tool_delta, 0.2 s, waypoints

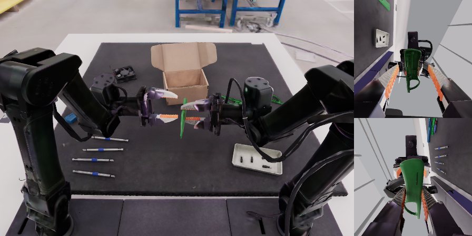R 26 419 459, -100 4 8, 2 97 -23, 31. L -18 423 491, 100 -3 -8, -2 -97 22, 60. Camera 623, 0 69 73, 100 1 0

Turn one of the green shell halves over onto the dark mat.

R500500500500500500469 L502498508500500499501
